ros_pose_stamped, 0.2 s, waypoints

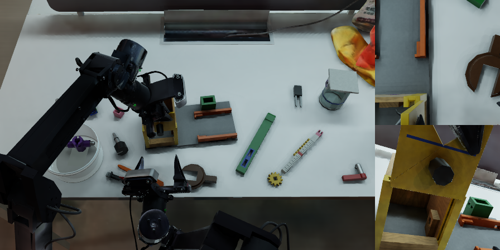R 343 92 87, 100 2 3, 1 -97 25, 88. L 427 73 163, 10 -55 -83, -98 -18 0, 4. Camera -4 -5 852, 51 4 -86, 6 -100 0
right_pose: {position: {x: 0.3427, y: 0.0921, z: 0.0873}, orientation: {x: 0.690, y: 0.096, z: 0.712, w: 0.086}}
right_gripper: {position: 0.0878}
left_pose: {position: {x: 0.4268, y: 0.0728, z: 0.1634}, orientation: {x: 0.736, y: -0.611, z: 0.224, w: 0.189}}
left_gripper: {position: 0.0038}

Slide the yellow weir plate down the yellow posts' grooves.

right_pose: {position: {x: 0.3428, y: 0.0921, z: 0.0873}, orientation: {x: 0.690, y: 0.095, z: 0.713, w: 0.085}}
left_pose: {position: {x: 0.4255, y: 0.0729, z: 0.1686}, orientation: {x: 0.736, y: -0.611, z: 0.224, w: 0.186}}
left_gripper: {position: 0.0000}
